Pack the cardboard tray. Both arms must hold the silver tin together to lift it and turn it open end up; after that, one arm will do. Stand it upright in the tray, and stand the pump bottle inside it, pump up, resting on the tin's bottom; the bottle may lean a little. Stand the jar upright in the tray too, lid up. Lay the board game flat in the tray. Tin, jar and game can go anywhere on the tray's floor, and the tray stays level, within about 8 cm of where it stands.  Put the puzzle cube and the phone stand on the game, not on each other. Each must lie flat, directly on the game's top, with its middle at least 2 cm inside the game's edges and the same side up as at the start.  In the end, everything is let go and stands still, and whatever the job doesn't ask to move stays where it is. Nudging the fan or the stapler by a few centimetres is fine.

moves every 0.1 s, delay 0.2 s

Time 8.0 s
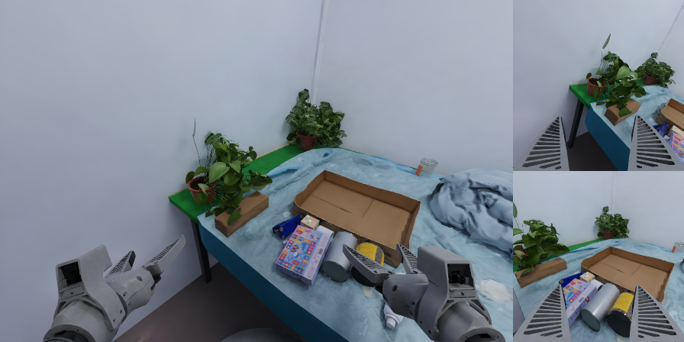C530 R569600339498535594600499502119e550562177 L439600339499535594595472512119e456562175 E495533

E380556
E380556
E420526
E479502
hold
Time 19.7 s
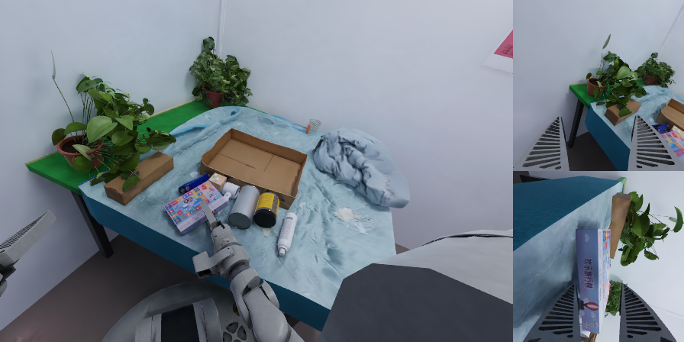C538 R482646367453518586468405502074e564595227 L404600304466535588585472544119e477561156 E476541

R495502504
R497501501499500500492
R497501500499500500492
R498500499500499500484
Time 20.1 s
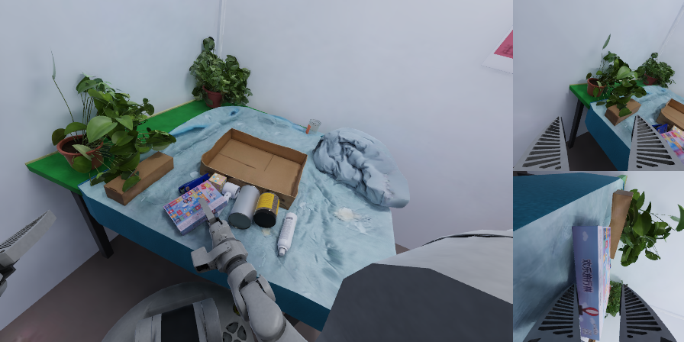C538 R481647370453518587468405503071e563596229 L404600304466535588585472544119e477561156 E476541

R498500499500499500484
R499500499500499500484
R499500499500500500484
R500500500500500500484
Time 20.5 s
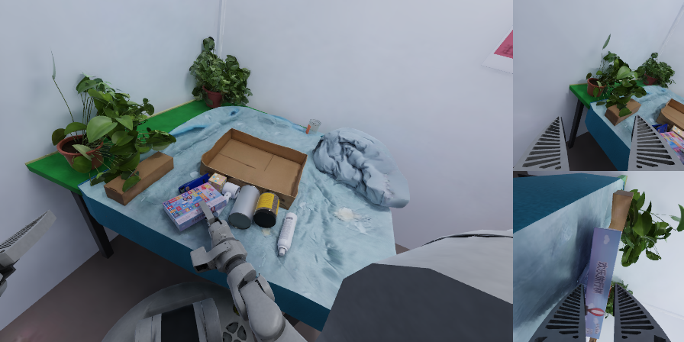C538 R480647369453518586468405503046e562596229 L404600304466535588585472544119e477561156 E476541

R500500500500500500484
R500500500500500500484
R500500500500500500484
R500500500500500500492
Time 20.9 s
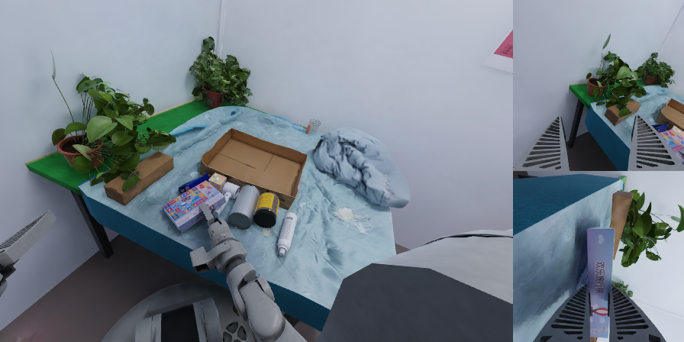C538 R480647369453518586469405503031e562596229 L404600304466535588585472544119e477561156 E476541

R500500500500500500492
R498488499500500500492
R496475497
R495457498500499500490
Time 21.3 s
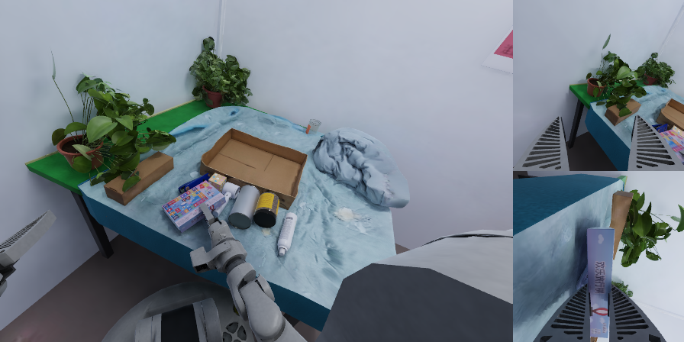C538 R480644370453518586469405503031e564595228 L404600304466535588585472544119e477561156 E476541

R495448500498498499490
R498445507498497498490
R501447511497497498490
R501460509497497499490
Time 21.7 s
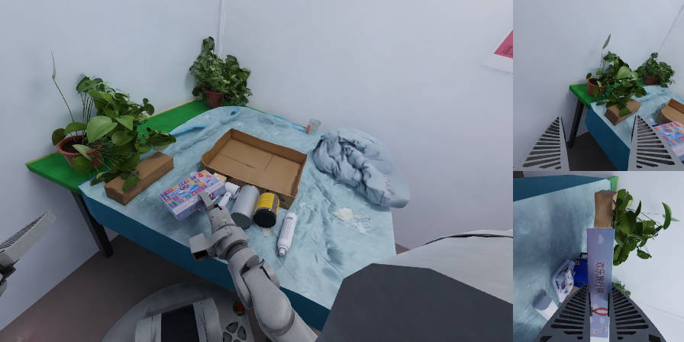C538 R479627371452521585467406505031e567595228 L404600304466535588585472544119e477561156 E476541

R499469507
R499486504
R499494502
hold
